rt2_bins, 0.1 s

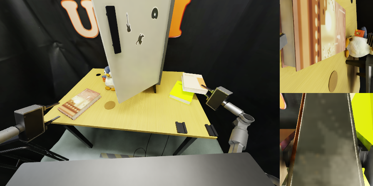R 694 -518 103, 93 36 -1, -1 -1 -100, 40. L 512 515 110, 88 -11 -45, 42 -25 87, 92. Base. Head -2 42. Camera 142 -3 578, 74 -2 -67, -4 -100 -1

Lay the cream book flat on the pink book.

0 126 130 129 128 128 131 255 127 126 130 126 128 124 0 128 128 128 128 128
